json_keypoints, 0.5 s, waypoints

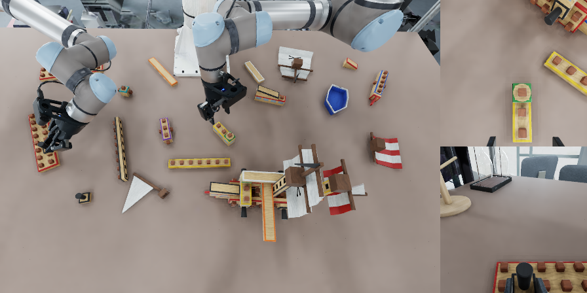R 487 -521 65, 35 -76 -54, -91 -42 0, 31. L 409 57 100, 17 13 -98, 61 -79 0, 68. Camera 803 7 704, -42 7 -91, 6 100 5
{"right": {"points": [444.6, -429.2, 130.5, 509.8, -510.2, 65.4, 464.0, -531.5, 65.6]}, "left": {"points": [389.6, 41.5, 217.5, 436.1, 22.3, 100.0, 382.9, 91.8, 100.3]}}

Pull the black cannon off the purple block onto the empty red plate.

{"right": {"points": [447.5, -437.2, 130.1, 498.8, -524.9, 65.3, 480.3, -533.4, 65.4]}, "left": {"points": [389.4, 41.4, 217.2, 435.8, 22.5, 99.7, 382.8, 91.8, 100.0]}}
